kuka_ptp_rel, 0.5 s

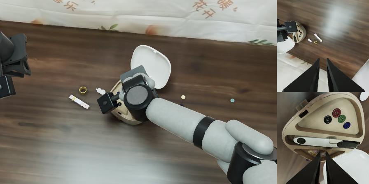R joints -47 -3 -74 -63 -43 35 -67, 506 63 50, 24 -14 -96, 85 51 14, 10. L joints -67 48 -56 -50 -58 -81 -21, 449 334 232, 1 -29 -96, -28 92 -28, 14. Camera 21 21 1118, 42 5 -91, 12 -99 0

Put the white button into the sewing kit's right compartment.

R: PTP_REL {A1 -2.98, A2 5.00, A3 0.15, A4 -6.75, A5 3.24, A6 2.24, A7 -2.33}
R: GRIP(14.7)
L: GRIP(15.0)
